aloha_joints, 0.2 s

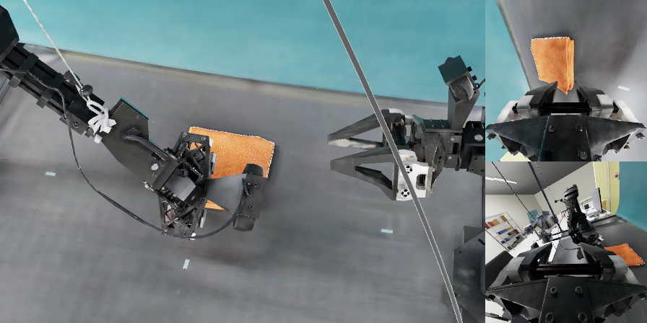R joints 8 -55 70 -3 -13 24, -42 -190 287, -14 99 -2, 92 13 -36, 66. L joints -8 26 8 41 54 -26, 58 28 51, 59 -1 -81, -81 2 -59, 39. Camera -748 -206 1027, 66 13 -74, 20 -98 0
[-0.142, 0.452, 0.137, 0.708, 0.935, -0.461, 0.59, 0.133, -0.967, 1.216, -0.048, -0.229, 0.420, 1.00]

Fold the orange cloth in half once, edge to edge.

[-0.157, 0.464, 0.094, 0.731, 0.973, -0.480, 0.51, 0.133, -0.967, 1.216, -0.048, -0.229, 0.420, 1.00]
